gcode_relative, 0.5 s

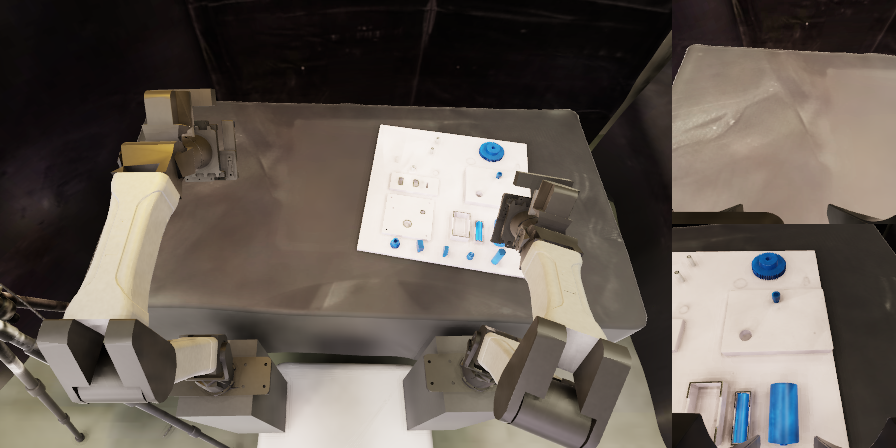R 261 -348 68, 69 -19 -70, -25 -97 1, 46. L 333 248 212, 72 0 -69, 0 -100 0, 73. Camera -145 14 821, 51 0 -86, -1 -100 -1

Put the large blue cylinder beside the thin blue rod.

T1 G91 G1 X-0.2 Y0.8 Z-0.6 A0.0 B0.0 C0.0 S45.8
